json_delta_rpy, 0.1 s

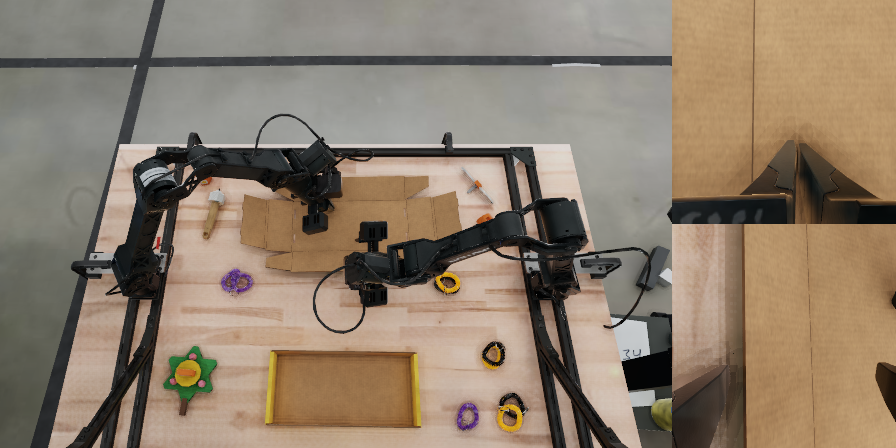R 62 -35 41, 45 43 -78, 87 1 50, 80. L 207 37 15, 1 -48 -88, -100 -1 0, 1. Camera -301 6 1047, 41 1 -91, 0 -100 -1

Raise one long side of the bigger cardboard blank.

{"right": {"position": {"x": 3.0, "y": -0.4, "z": 0.6}, "grip": 1.00}, "left": {"position": {"x": -0.2, "y": -0.4, "z": 1.1}}}
